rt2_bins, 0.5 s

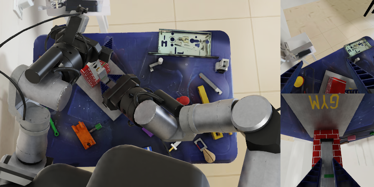R 336 167 120, 34 62 -70, -87 49 0, 26. L 435 219 252, 79 -12 -60, -15 -99 0, 103. Camera 138 -1 1166, 18 5 -98, 28 -96 0

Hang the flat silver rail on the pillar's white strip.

0 132 133 129 128 128 128 255 128 128 128 128 128 128 0
